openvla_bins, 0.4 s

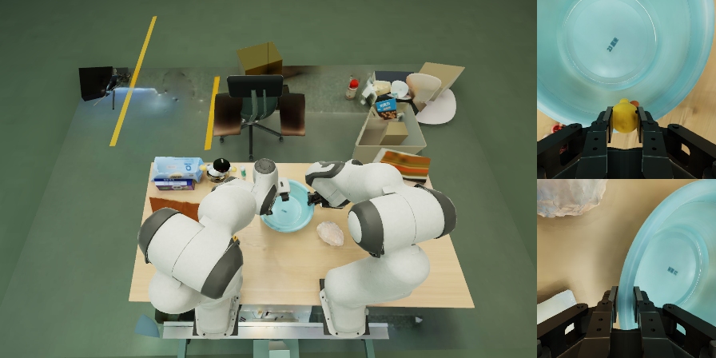R 195 105 1249, -38 45 81, -92 -12 -36, 16. L -5 121 1191, 2 50 87, 18 85 -49, 23. Camera 1237, 0 -46 -89

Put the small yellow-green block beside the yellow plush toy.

128 128 128 128 128 128 0 95 144 126 129 140 151 1
